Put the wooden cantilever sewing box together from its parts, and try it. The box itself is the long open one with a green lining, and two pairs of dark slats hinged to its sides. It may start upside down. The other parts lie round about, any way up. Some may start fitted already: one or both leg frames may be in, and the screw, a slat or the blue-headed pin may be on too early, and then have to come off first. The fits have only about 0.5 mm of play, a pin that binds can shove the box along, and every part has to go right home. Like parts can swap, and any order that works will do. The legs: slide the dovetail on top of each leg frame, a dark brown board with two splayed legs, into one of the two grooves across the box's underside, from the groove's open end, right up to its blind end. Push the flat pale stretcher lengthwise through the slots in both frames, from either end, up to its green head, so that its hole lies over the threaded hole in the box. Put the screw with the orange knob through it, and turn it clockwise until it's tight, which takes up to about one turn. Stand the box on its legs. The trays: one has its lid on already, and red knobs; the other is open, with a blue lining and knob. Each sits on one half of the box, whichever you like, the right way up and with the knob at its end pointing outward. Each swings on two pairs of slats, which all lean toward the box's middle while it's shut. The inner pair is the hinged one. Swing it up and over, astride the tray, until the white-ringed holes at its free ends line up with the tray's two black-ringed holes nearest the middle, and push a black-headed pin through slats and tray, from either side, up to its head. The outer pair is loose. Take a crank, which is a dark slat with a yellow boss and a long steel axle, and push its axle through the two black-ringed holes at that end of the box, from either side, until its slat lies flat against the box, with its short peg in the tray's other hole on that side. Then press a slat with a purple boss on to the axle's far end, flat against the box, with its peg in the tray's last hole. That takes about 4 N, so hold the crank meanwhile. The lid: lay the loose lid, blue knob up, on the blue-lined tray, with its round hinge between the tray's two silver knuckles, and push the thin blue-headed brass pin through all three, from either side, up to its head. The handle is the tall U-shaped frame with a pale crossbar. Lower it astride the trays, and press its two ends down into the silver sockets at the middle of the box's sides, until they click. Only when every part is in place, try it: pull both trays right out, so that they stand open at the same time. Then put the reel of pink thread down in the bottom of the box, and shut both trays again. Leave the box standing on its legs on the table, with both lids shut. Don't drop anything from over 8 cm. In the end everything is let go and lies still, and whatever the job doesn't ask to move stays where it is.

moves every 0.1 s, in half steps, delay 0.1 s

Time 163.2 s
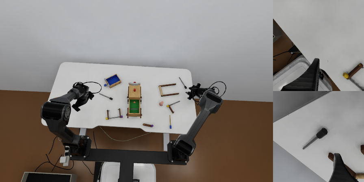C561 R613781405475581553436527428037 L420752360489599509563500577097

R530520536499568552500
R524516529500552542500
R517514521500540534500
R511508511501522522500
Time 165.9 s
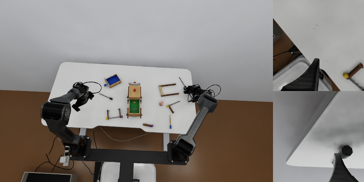C561 R614794419473573563407497464037 L420753360489599509563500577097

R501514520
R503504514
R504502508
R504502506
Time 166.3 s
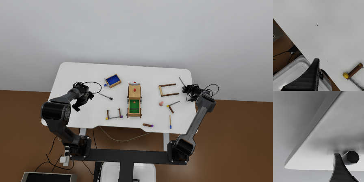C561 R613795421474573563407498464037 L420753360489599509563500577097

R504502506
R504502506
R504502506
hold
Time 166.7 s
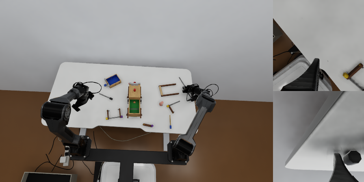C561 R614795421475574563407499464037 L420753360489599509563500577097

hold
hold
hold
hold
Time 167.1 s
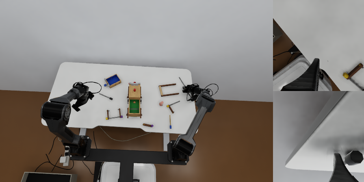C561 R614795421475574563407500463037 L420753360489599509563500577097

R500502498500500500463
R500500498500500500463
R498502498500500502478
R498502498500500502486
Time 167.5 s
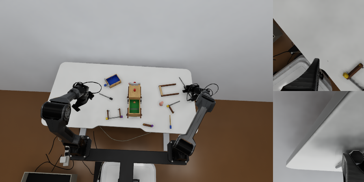C561 R614795422476574563407500463014 L420753360489599509563500577097

R498500498500500502487
R498500498500498502487
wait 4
R498486498 L510504503494490496493
R498470498 L520508505490480493493
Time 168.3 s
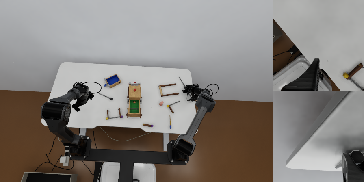C561 R614795422475574563407500463014 L420752360489599509563500578096

R482444495504492498490 L539514508481464487484
R468416494510484495490 L552522507473450484488
R421412490521458487490 L568528506465434478476
R379424487533436482490 L581530507460424474481
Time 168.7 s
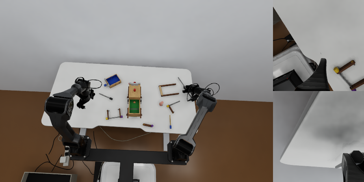C561 R611790419472574561409500458015 L426755363496600499547503588075

R351444480539422480490 L589532507456418472475
R334454477541416480490 L591530507454416473484
R334456475541416480490 L591530507454416473477
R336454475541416480490 L591528507454416473484
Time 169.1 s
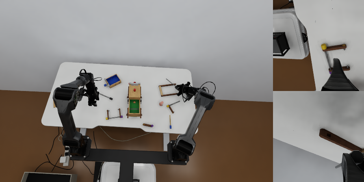C561 R584783413450566556441521422015 L442760367518596478502522598038

R340454475541416480490 L591528509454416473474
R340456473541416480490 L591528511454416471481
R358462472537426482490 L591526513454416471480
R376468475531436484490 L593526515454416471488
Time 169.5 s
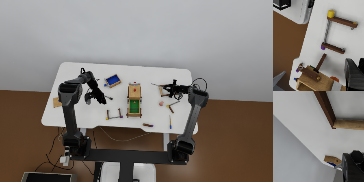C561 R561778409435562544477539411015 L454765369540587472468542585007

R417474485522462491490 L593524517454416471500
R446478495514480495490 L593524519454416471500
R474482501508492498490 L591528519454416471500
R490482507506498498490 L589532519454416471500
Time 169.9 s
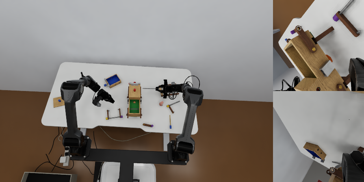C561 R548777406429561534499548412015 L468769373565573479445565552000

R496482508 L591530519456420472500
R498484508 L595528519458424474500
R498486506 L583518509471452484500
R498486506 L568512500483476491500
